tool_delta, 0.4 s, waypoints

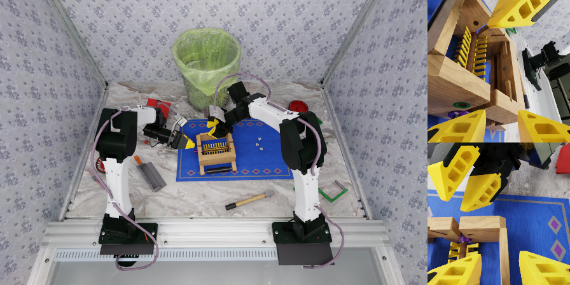R -19 745 494, -78 62 -9, -11 1 99, 30. L -95 770 436, 94 22 -26, 4 -83 -56, 24. Camera 853, -1 87 50, 100 1 0

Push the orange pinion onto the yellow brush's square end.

R465503454497488503501 L503519496520487522499
